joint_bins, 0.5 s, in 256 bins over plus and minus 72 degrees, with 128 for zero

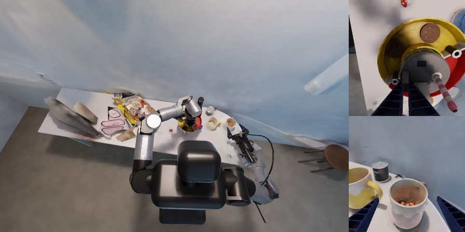R joints 8 -52 12 -78 -7 -29 -54, 421 -415 112, 95 27 -18, 28 -96 6, 102. L joints -105 24 -83 -65 102 79 -63, 406 -48 216, 0 1 -100, 100 -3 0, 10. Camera -1 53 1270, 40 2 -92, 2 -100 -1

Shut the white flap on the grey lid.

128 128 128 128 128 128 128 255 130 127 127 129 127 127 129 0
